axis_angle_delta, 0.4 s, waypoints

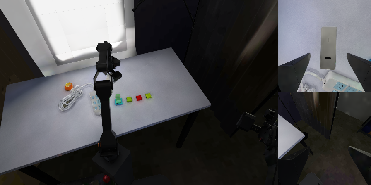R 352 -253 274, 76 -2 -65, -1 -100 1, 86. L 371 558 66, 4 6 -100, -18 -98 -6, 81. Camera -167 -27 864, 52 35 -78, 55 -83 0

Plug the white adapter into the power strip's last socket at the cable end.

right position: 0.0 0.0 0.0; rotation: 0.45 -0.37 0.82 0.1
left position: 0.0 0.1 0.2; rotation: 0.17 -0.98 -0.09 0.2; gripper: 8.0
